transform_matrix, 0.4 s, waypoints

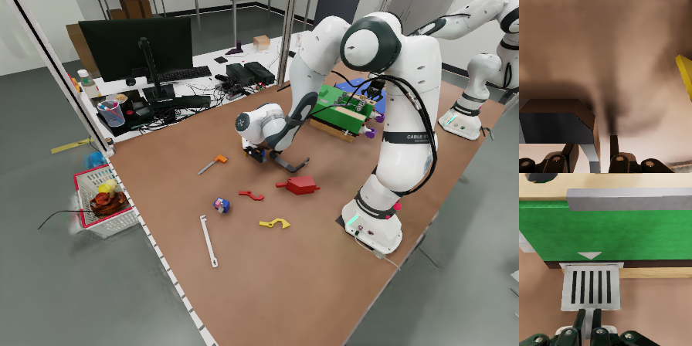R 400 -134 71, -14 56 -82, 97 24 0, 10. L 488 518 17, 4 -65 -76, 100 7 0, 32. Camera -50 1170 752, 47 -48 -74, -66 -75 7
right matrix: -0.196 0.971 -0.140 0.400 0.794 0.241 0.558 -0.134 0.576 -0.002 -0.818 0.071; gripper: 0.010
left matrix: -0.054 0.998 0.042 0.488 0.754 0.068 -0.653 0.518 -0.655 -0.004 -0.756 0.017; gripper: 0.032

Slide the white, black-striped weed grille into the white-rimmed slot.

right matrix: -0.195 0.971 -0.139 0.396 0.796 0.239 0.556 -0.123 0.573 -0.003 -0.819 0.071; gripper: 0.000
left matrix: -0.056 0.997 0.046 0.488 0.756 0.072 -0.650 0.518 -0.652 -0.002 -0.758 0.017
